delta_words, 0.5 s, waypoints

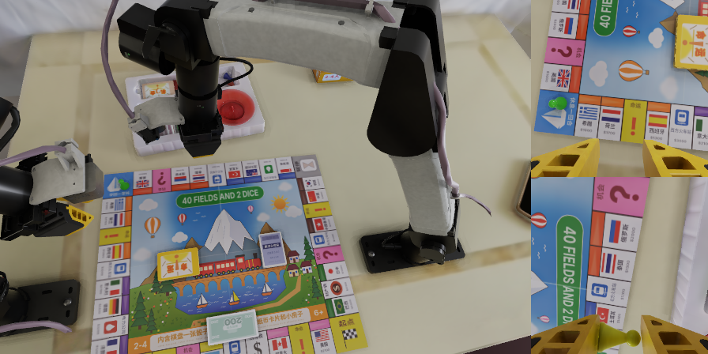R -78 462 293, -10 99 -10, -31 6 95, 25. L -233 448 160, 48 87 13, 26 0 -97, 26. Camera 558, 9 89 45, 100 -10 0

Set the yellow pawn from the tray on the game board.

R right 34 down 17 near 93 tipnear 5 ccw 43 tipright 1 close 5 L tipaway 0 close 1
